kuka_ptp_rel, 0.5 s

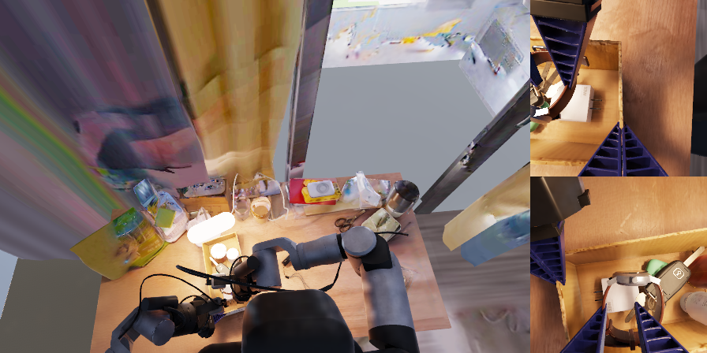R joints -85 -26 92 -96 -72 43 -88, 284 126 88, -1 49 -87, 100 4 1, 32. L joints 9 62 -23 -125 73 47 143, 209 156 65, 14 -63 -76, -98 -22 0, 3. Camera 52 11 1235, 49 -2 -87, -8 -100 -2

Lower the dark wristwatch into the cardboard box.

R: PTP_REL {A1 3.11, A2 3.87, A3 2.18, A4 6.19, A5 -0.24, A6 -2.49, A7 -4.60}
R: GRIP(28.3)
L: GRIP(0.0)
